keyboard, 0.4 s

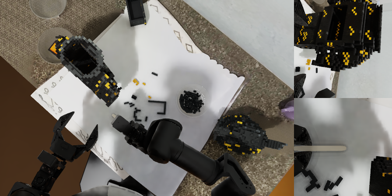R -84 1097 3, -33 91 25, 61 0 79, 11. L -216 901 39, 46 28 84, 88 -2 -47, 92. Camera 1112, 0 99 12, 100 0 0

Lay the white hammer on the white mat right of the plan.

R> r28 s1 x11
